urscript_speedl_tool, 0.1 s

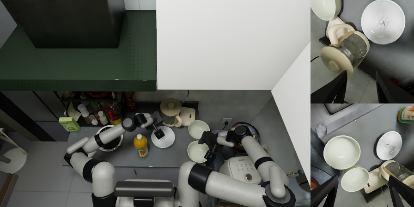R 249 962 383, -34 94 11, -84 -35 41, 69. L -3 989 536, 33 89 31, -82 43 -37, 39. Camera 1290, -1 83 56, 100 2 0

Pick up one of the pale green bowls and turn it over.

speedl(in_tool([0.000, 0.000, 0.000, 0.00, 0.00, 0.00]), a=5) # right
rq_move(59) # right
speedl(in_tool([0.076, -0.017, 0.035, 0.02, 0.06, 0.15]), a=5) # left
rq_move(142) # left
